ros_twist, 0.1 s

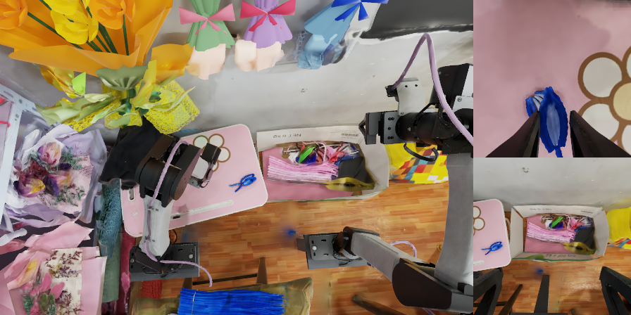R 281 -318 492, 46 0 -89, 2 -100 0, 90. L 302 204 64, 25 33 -91, 87 -50 6, 27. Camera 59 36 1029, 29 -1 -96, -6 -100 -1

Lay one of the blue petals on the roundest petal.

right_twist: {linear: {x: 0.000, y: 0.000, z: 0.000}, angular: {x: 0.00, y: 0.00, z: 0.00}}
right_gripper: {position: 0.090}
left_twist: {linear: {x: -0.008, y: 0.013, z: -0.062}, angular: {x: 0.01, y: 0.02, z: 0.04}}
left_gripper: {position: 0.022}
